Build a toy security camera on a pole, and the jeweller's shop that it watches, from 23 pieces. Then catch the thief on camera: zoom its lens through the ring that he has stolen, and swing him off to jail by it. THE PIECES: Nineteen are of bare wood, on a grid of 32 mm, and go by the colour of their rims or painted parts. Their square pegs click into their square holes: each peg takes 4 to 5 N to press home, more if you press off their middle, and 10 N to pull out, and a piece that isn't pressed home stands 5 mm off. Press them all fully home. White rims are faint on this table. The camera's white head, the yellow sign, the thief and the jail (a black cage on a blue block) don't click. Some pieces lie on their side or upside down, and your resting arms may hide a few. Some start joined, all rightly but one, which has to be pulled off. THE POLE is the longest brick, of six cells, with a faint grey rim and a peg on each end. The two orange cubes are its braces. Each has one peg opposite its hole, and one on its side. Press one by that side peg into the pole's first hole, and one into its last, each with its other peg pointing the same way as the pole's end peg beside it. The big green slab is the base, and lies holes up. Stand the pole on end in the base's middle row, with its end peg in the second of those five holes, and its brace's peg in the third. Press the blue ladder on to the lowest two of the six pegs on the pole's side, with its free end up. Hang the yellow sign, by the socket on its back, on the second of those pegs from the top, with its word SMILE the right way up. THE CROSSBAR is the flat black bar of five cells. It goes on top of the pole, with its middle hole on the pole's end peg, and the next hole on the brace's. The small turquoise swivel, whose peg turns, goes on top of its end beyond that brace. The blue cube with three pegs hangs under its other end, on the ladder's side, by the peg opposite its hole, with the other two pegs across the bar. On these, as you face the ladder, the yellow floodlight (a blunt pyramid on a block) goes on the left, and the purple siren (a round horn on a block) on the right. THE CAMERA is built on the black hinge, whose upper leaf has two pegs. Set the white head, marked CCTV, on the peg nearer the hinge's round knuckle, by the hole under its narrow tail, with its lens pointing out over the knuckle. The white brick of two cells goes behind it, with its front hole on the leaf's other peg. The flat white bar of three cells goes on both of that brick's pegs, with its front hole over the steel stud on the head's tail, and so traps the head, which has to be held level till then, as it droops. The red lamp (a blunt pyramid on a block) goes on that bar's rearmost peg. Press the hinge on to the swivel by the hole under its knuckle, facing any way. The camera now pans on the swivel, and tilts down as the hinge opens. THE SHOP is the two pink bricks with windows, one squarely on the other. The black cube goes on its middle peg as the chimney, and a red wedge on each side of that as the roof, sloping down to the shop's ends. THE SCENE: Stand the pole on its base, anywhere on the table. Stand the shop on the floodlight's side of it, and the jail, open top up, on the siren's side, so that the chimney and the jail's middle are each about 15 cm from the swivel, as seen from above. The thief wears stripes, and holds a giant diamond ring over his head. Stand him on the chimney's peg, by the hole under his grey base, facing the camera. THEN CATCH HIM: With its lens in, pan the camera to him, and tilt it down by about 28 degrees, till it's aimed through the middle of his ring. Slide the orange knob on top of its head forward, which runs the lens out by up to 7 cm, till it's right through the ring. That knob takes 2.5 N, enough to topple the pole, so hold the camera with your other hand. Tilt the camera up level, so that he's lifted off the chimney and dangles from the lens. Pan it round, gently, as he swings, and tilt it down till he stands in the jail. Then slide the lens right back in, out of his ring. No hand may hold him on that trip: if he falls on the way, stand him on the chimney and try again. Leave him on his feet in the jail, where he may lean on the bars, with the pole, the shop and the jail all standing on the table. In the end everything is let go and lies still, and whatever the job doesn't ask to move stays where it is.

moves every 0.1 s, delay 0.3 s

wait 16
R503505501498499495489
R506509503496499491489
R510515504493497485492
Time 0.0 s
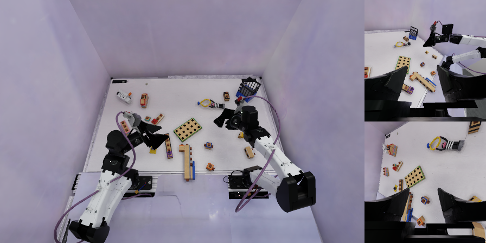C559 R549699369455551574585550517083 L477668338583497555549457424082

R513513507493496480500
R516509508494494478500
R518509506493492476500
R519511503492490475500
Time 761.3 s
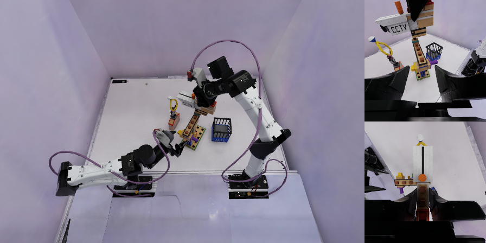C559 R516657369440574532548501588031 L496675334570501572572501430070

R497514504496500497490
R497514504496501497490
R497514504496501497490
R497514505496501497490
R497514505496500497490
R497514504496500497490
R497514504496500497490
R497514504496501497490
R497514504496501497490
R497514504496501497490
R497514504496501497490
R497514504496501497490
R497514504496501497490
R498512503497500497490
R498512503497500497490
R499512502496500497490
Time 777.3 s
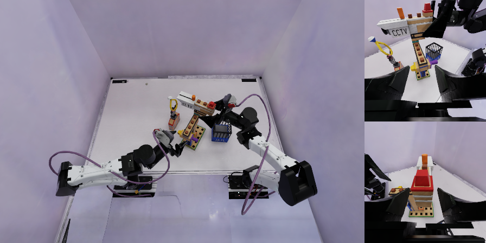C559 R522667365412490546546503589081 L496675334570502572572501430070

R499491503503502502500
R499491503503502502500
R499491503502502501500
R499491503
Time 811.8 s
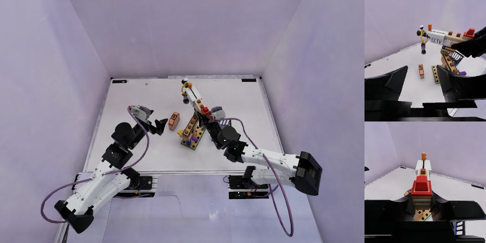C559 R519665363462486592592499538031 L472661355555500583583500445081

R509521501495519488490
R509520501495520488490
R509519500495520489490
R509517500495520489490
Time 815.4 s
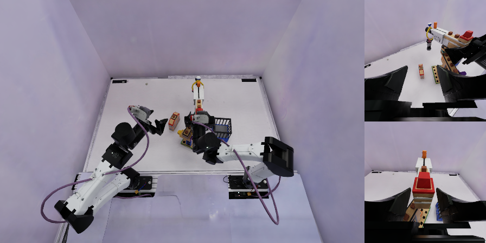C559 R516667363503487599600494497074 L472661355555500583583500445081

R499486500500500503500
R498481500500500502500
R498474500
R498465500501500505500
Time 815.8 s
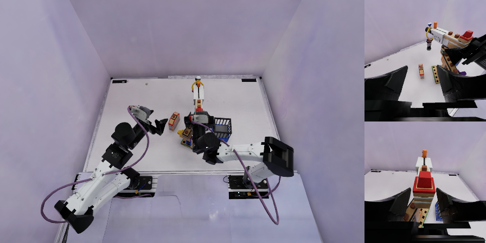C559 R516668363502488599600492497074 L472661355555500583583500445081

R499459499501500507500
R501452499502500507500
R502448498502500507500
R501442499502499507500
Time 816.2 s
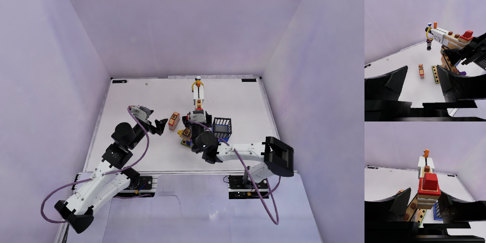C559 R515667363502490599599486497074 L472661355555500583583500445081

R500438499502498506500
R500440499502497505500
R502438504502497503500 L504487507503497501500
R504436510502496500500 L508475514506495501500
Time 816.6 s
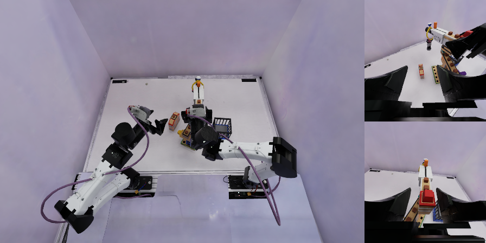C559 R514656363502490599599487497074 L472661355555500583583500445081

R505442516502496498500 L512462521509492501500
R509451520501496498500 L512449525512489500500
R509462520500495497500 L510441525514487499500
R508468519499495497500 L510439523515486498500
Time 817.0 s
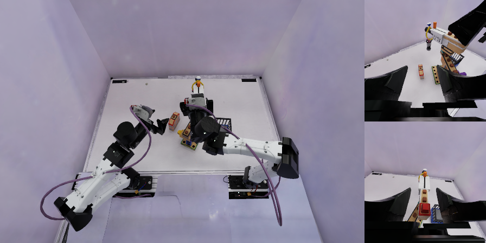C559 R513644364501490599599485498074 L473661356555501583583501445081

R509469518499494497500 L511441522514485498500
R510471518499495498500 L511442521514484497500
R514480521497495497500 L515444519513483497500
R518487524495495496500 L517447517511482496500
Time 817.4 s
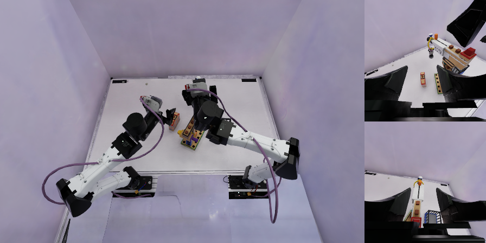C559 R517633372500491600597476498074 L482650364548496587587508452081

R517492522494495497500 L514453513509483496500
R519501520492495498500 L513460509507484495500
R519508518491495499500 L511466507506484495500
R522514519490495499500 L515468504505485495500
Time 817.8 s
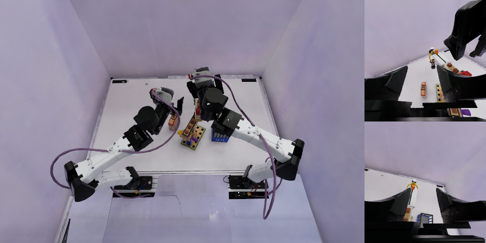C559 R524631380499496600594467500074 L491639369538487591592511463081

R518507514492496502500 L511473503504487496500
R519507510492496504500 L512478500502488497500
R520507507492497505500 L512482498501488496500
R526510508490498506500 L518482495500488496500
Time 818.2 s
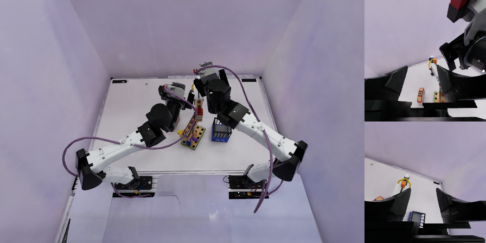C559 R532638387499509600590458505074 L498632371527481595596510475081

R523503505493499507500 L515486496500490497500
R524504501492500508500 L514492495499490498500
R523505497492500508500 L513495493498490498500
R529508497491501509500 L517495490497490497500
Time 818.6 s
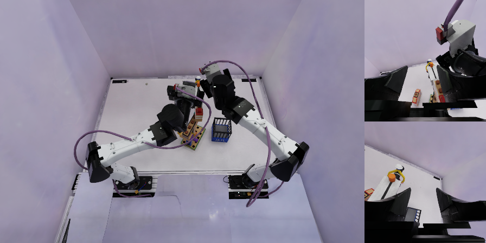C559 R540647391499523597588455512074 L505629370517480596598507484081

R525501497494501509500 L515495492498492498500
R525502493493502510500 L512503493497492499500
R524504490492502511500 L509509493497493499500
R529508488491504511500 L511511492497493499500
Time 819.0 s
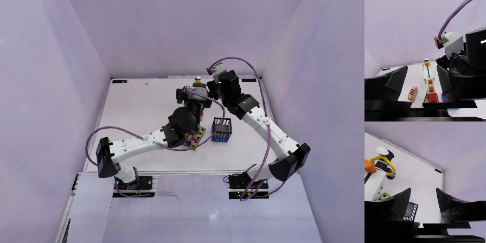C559 R549655392501537593588456517074 L512629367510481598599504491081

R534509486490506512500 L510515493498495499500
R533510483490507513500 L507519496498496500500
R527508483491506513500 L502517499
R523512482492507513500 L500520500
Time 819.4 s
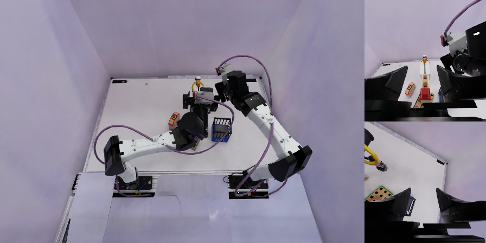C559 R558663391504550586590461519074 L516634364504484599600502497081

R521515482492507513500 L501523500499499503500
R519515483493507513500 L502522500500500504500
R517517484495507513500 L503520500500501505500
R514519485496507512500 L503517500500501505500
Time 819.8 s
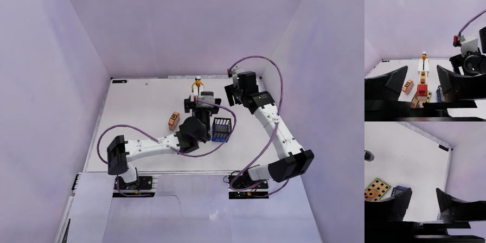C559 R569670386506563577594470517074 L517638363500485599600498500081

R509516486498506511500 L503514500500501505500
R508516487498507512500 L504511500499501505500
R507515488499507512500 L504508500499501505500
R505509491501506511500 L505506501499501505500
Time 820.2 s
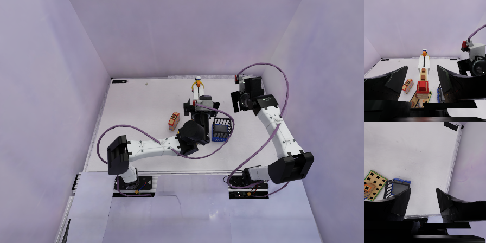C559 R577682380507574567597479514074 L516643363499485599600498500081

R503506492501506510500 L504506501499501505500
R501502495503505510500 L504506501499501505500
R502502496503506509500 L504506501499501505500
R502501496503506508500 L504506501499501505500
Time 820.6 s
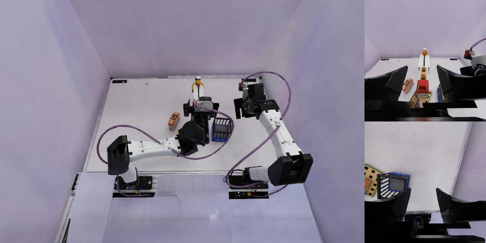C559 R580691375506580559598485510074 L516643363500485599600498500081

R500497499504505507500 L504506501499501505500
R499495501505504507500 L504506501499501505500
R500493501506504506500 L504505501500501505500
R500491503506504506500 L503504500500501503500
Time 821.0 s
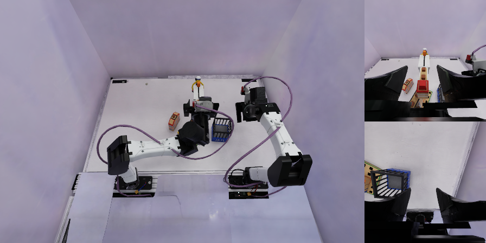C559 R582697371503584554599492507074 L516644363500485599600498500081

R499490504507504505500 L503503500
R499490505507504505500 L503503500
R499493503506504505500 L503502500
R499491505507504505500 L503502500
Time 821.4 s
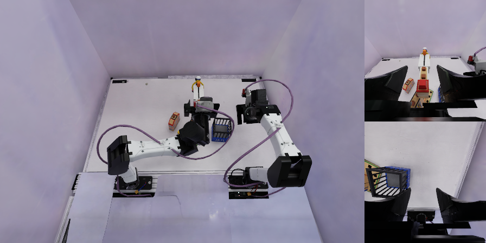C559 R583700368502586551600495505074 L516644363500485599600500500081

R499488507507504504500 L503502500
R498485509508503503500 L503502500
R498484510508503503500 L503502500
R499484510509503503500 L503502501
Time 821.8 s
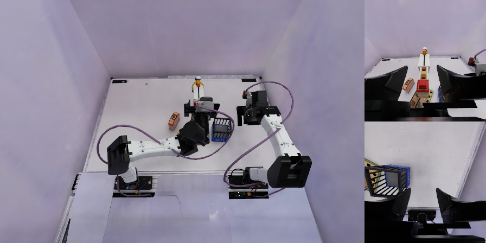C559 R583702367501587550600497504074 L516644363500485599600500500081

R498484510508503503500 L503502500
R498484510508503503500 L503502500
R499484510508503503500 L502501500
R499485510508503503500 L502501500
R499484510509503503500 L502501500
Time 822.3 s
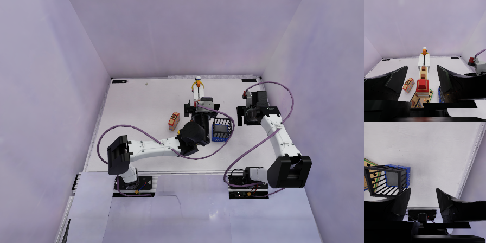C559 R583702366501587549600497504074 L516645363500486599600501500081

R498484510508502503500 L502501500
R498484510508502503500 L502500500
R498484510508502503500 L502500500
R499484510508503502500 L502500500
R499484510508503502500 L502500500
R499485510508503502500 L502500500
R500485510508502502500 L502500500
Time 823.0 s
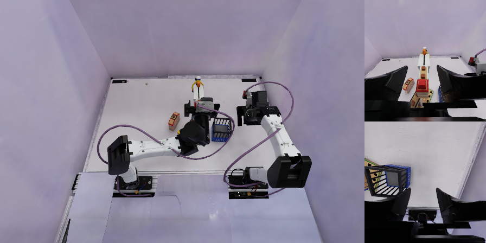C559 R583702366500587549600498504074 L516645363500486599600501500081

R500486510508502502500
R500486510508502502500
R499486510508502501500
R499487510507502501500
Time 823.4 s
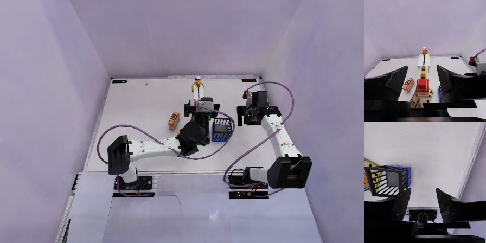C559 R583702366500587550600498503074 L516645363500485599600501500081

R499487510507502501500
R499487510507502501500
R499487510507502501500
R499487510507502501500
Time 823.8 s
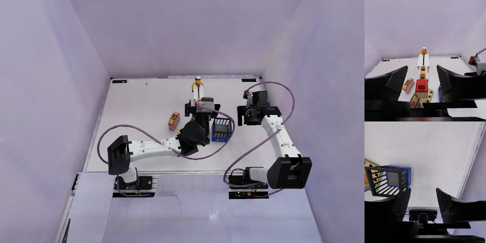C559 R583701366500587550600498503074 L517645363501485599600502499081

R499487510507501501500
R500489509506501501500
R500491507505500500500
R500493506503500500500
R500494505
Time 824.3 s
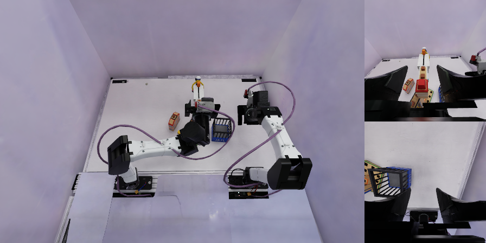C559 R583700367500585552600499501074 L517645363501485599600502499081

R500494504
R500494504
R500494504 L500511500499500499500
R500494504 L500523500498500499500
R500494504 L501533500498501498500
R500494504 L501533500498501496500
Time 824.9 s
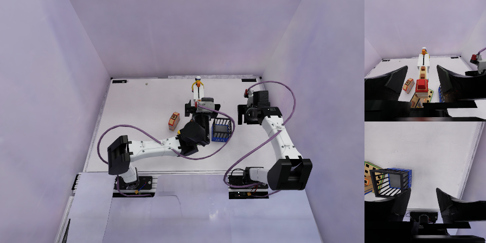C559 R583700368500584554600499501074 L517645363501485599600502499081

R500495504 L501522500499501494500
R500497503 L500515500500500492500
L499510499501500491500
L499510499501500492500
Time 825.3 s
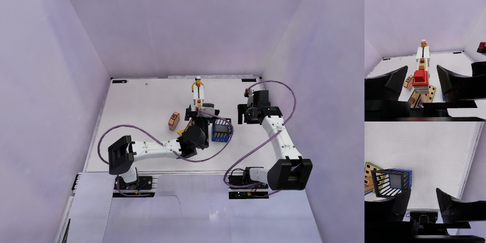C559 R583699368500584555600499501074 L517656363502488599600508498081

L499507499501500493500
L499505500501500493500
L499503500501500493500
L499504500500500493500
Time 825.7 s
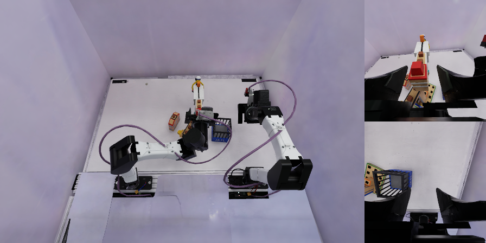C559 R583698369500583555600499501074 L517661363503489599600507498081

L499504500500500494500
L499505500500500494500
L498506500501499494500
L499504500501499494500
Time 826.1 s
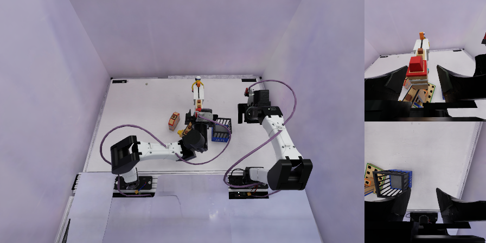C559 R583698369500583555600499501074 L517663363503489599600506498081

L499501500501499494500
L498497499501499495500
L497495499501499495500
L497496499500499496500
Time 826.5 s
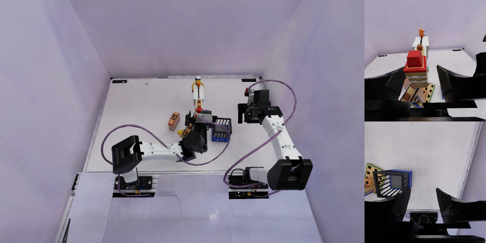C559 R583698369500583555600499501074 L517666363503489599600505498081

L497497500500499496500
L497497500500499497500
L497497500500499497500
L497497500500499497500
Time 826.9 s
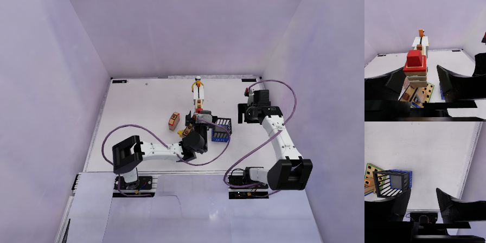C559 R583698369500583555600499501074 L517666363503488599600503498081

L497497500500499497500
L497497500500499497500
L497497500500499497500
L497497500500499497500
L497497500500499497500
L497497500
L497497500
L497497500
L497497500
L497497500
L498498500
L498498500
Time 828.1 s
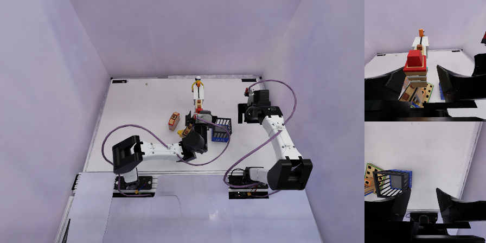C559 R583698369500583555600499501074 L517666363503488599600502498081

L498498500
L499498500
L499498500
L499498500
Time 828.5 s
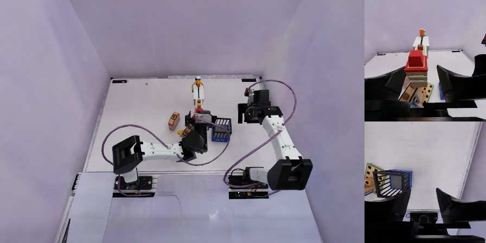C559 R583698369500583555600499501074 L517666363502488599600501498081

L499498500500500500460
L499498500500500500460
L499498500500500500460
L499498500500500500460
L499498500500500500461
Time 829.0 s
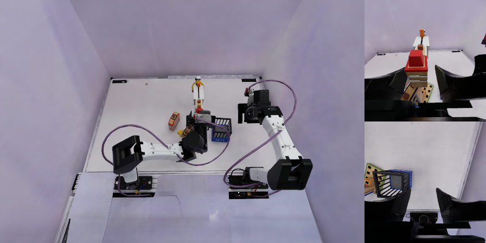C559 R583698369500583555600499501074 L517666363502488599600501498071

L500498500500501500470
L500498500500501500470
L500498500500501500470
L500498500
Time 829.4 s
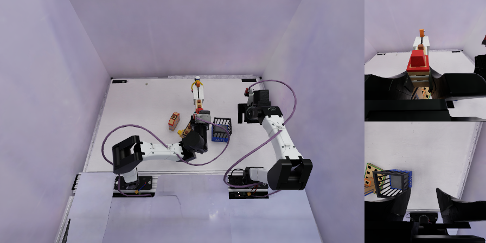C559 R583698369500583555600499501074 L517666363501488599600500499031

hold
hold
hold
hold
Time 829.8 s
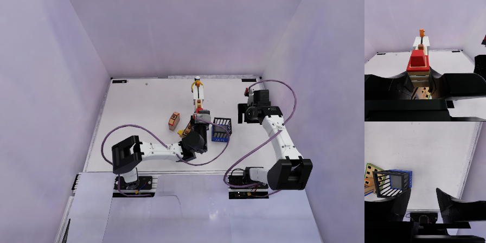C559 R583698369500583555600499501074 L517666362501489599600500499031

hold
hold
hold
hold
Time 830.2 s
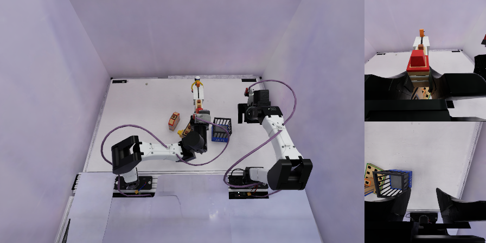C559 R583698369500583555600499501074 L517666362502489599600500498031

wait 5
R510500492500504500500 L499511500498498506490
R520499483500508500500 L497522501496497512490
R528499475500512500500 L498523501496497512490
R529500466500513500500 L499522501496498512490
R524505462498512501500 L500523501496499511490
R521510461495511501500 L501523501496500511490
R516514464494509501500 L500524501496501511490
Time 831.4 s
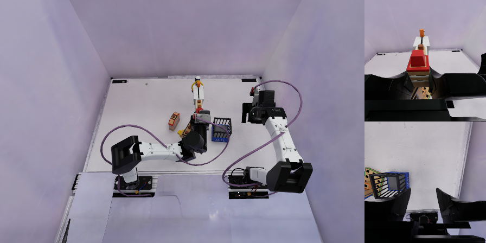C559 R589696368505581558600499493074 L517666362502489599600501498031

R512515466494508502500 L501525501496502511490
R508515470494506502500 L501526501496503511490
R506513473494505502500 L500526501496503511490
R501512480495503502500 L500527501496504511490
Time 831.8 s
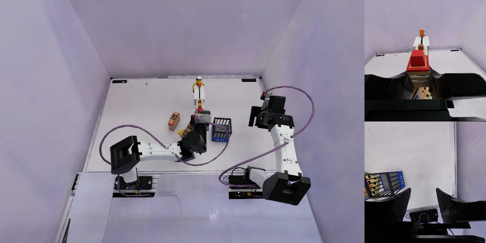C559 R596695360512580559598499481074 L517666362505489599600502495031

R498513483494501502500 L500528501495505511490
R496513486495500502500 L500529501495507511490
R496513487495500502500 L501530501495508511490
R497513487495500502500 L501531501495509512490
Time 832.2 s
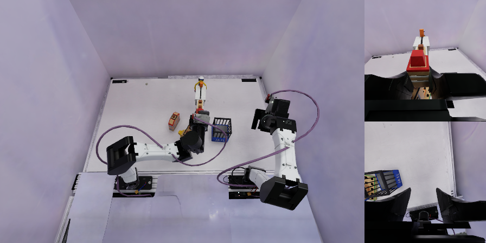C559 R599695356516580558597499475074 L517666362511489599599503489031

R497512487495500502500 L502533501494509512490
R497512487495500502500 L502534500494511512490
R496512488495500502500 L502536500494511512490
R496512488495500502500 L502537499493512513490
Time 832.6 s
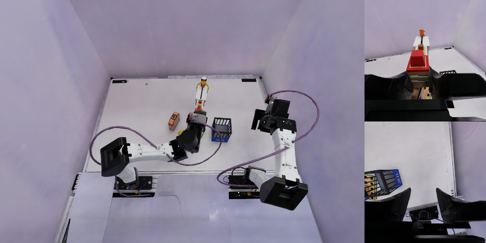C559 R599695356515581557597499475074 L517665362520489597598503480031

R496512488495500502500 L503539499493513513490
R496512488496500502500 L504541499493514514490
R496512488496500502500 L504542499492514513490
R497510489496500501500 L504544499492514514490
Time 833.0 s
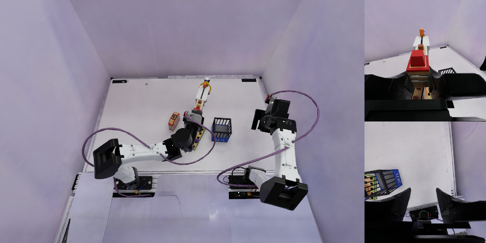C559 R599695356516581557597499475074 L516665362531489595595502469031

R497507491497500501500 L505546498491515514490
R497506492497500501500 L505547497491515514490
R498506492497500501500 L505549497490516514490
R498506492 L506550496490516514490
